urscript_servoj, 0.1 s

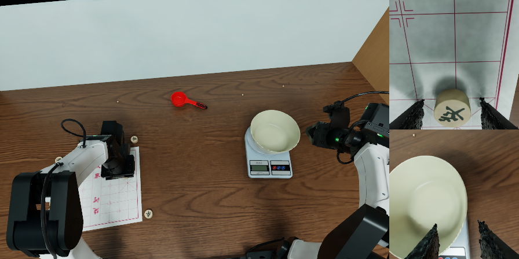R joints -35 84 62 -35 -29 -15, 338 -399 178, 67 12 -73, -13 -95 -27, 32. L joints -6 107 63 -44 0 -6, 325 219 21, 3 0 -100, 1 -100 0, 39. Camera 23 -15 813, 50 -3 -87, -10 -99 -2
servoj([-0.6153, 1.4742, 1.0829, -0.6183, -0.5140, -0.2614]) # right
rq_move(166) # right
servoj([-0.1011, 1.8721, 1.1045, -0.7622, 0.0050, -0.1008]) # left
rq_move(147) # left

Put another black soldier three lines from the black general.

servoj([-0.0975, 1.8782, 1.1029, -0.7586, 0.0075, -0.0971]) # left
rq_move(145) # left
